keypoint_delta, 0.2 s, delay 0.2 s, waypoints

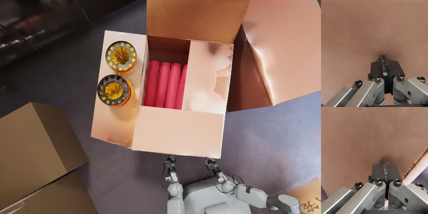R 326 1378 -227, -48 35 81, 75 -31 58, 0. L 57 1370 -201, -15 39 91, 87 -39 31, 0. Camera 1794, 0 100 8, 100 0 0

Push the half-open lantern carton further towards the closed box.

R517495528509495507510494505 L518484519506490504506491506
